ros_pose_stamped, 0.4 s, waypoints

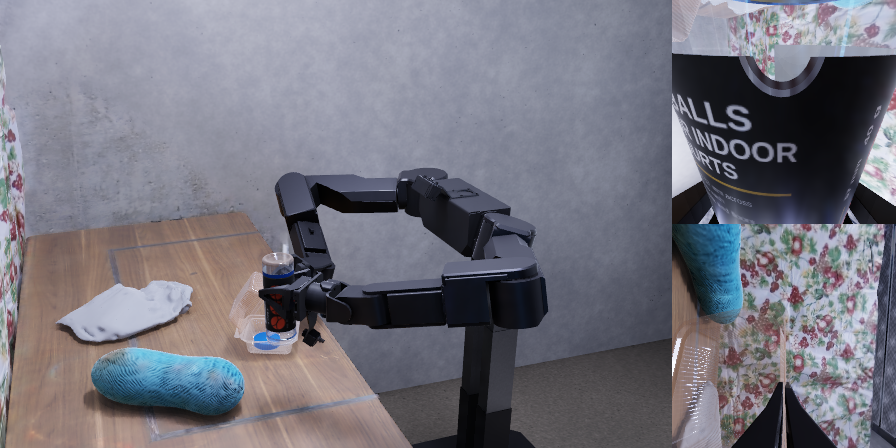R 608 -8 162, 90 39 18, -22 7 97, 1. L 657 222 254, 71 -70 0, 70 71 0, 60. Base. Camera 990 1548 888, -31 -89 -34, -94 33 0
right_pose: {position: {x: 0.6078, y: -0.0078, z: 0.1618}, orientation: {x: 0.309, y: 0.561, z: 0.606, w: 0.471}}
right_gripper: {position: 0.0013}
left_pose: {position: {x: 0.6571, y: 0.2219, z: 0.2537}, orientation: {x: 0.268, y: 0.653, z: -0.271, w: 0.655}}
left_gripper: {position: 0.0597}
base: {forward: 0.0000, left: 0.0000, turn_left: 0.000}

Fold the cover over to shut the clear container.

right_pose: {position: {x: 0.6077, y: -0.0087, z: 0.1619}, orientation: {x: 0.309, y: 0.561, z: 0.606, w: 0.472}}
right_gripper: {position: 0.0347}
left_pose: {position: {x: 0.6571, y: 0.2218, z: 0.2537}, orientation: {x: 0.268, y: 0.652, z: -0.272, w: 0.655}}
left_gripper: {position: 0.0186}
